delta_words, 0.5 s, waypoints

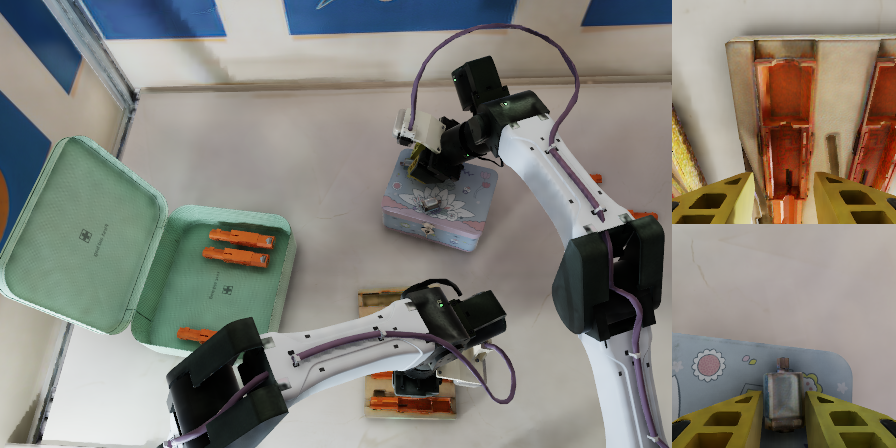R 65 765 503, -60 77 21, 25 -7 97, 19. L 38 825 163, -7 100 -1, -4 -1 -100, 29. Camera 856, -8 89 46, 100 10 0

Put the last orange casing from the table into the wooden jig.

R up 1 away 1 tipaway 1 close 7 L left 3 up 16 near 2 tipaway 0 close 1
